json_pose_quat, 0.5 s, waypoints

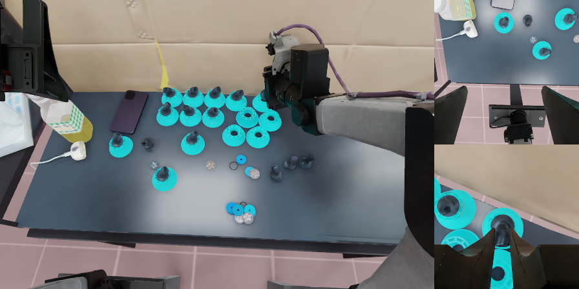R 488 -99 63, 78 29 -55, 35 -94 0, 16. L 272 279 323, 48 1 -88, 2 -100 0, 87. Camera 71 8 578, 45 4 -89, 4 -100 -2
{"right": {"position": [0.488, -0.099, 0.063], "rotation": [0.085, -0.867, -0.153, -0.467], "gripper": 0.016}, "left": {"position": [0.272, 0.279, 0.323], "rotation": [0.005, -0.969, -0.008, -0.248], "gripper": 0.087}}

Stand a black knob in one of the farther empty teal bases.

{"right": {"position": [0.484, -0.100, 0.056], "rotation": [0.083, -0.874, -0.151, -0.454], "gripper": 0.010}}
